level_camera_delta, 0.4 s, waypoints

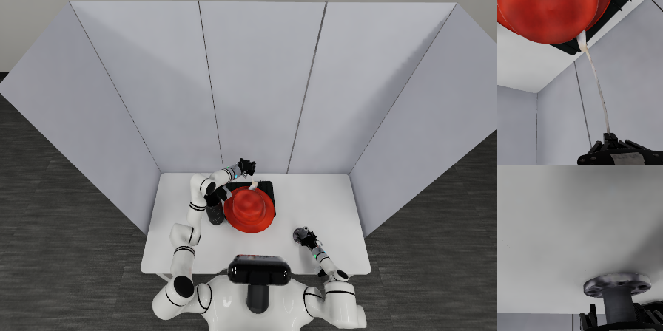R 300 1389 456, -29 53 80, -94 0 -34, 57. L 23 1003 656, 56 54 63, -69 -12 72, 3. Camera 1430, 0 84 54, 100 0 0

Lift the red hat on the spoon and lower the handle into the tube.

R507460458500500503501 L499493489509509510497
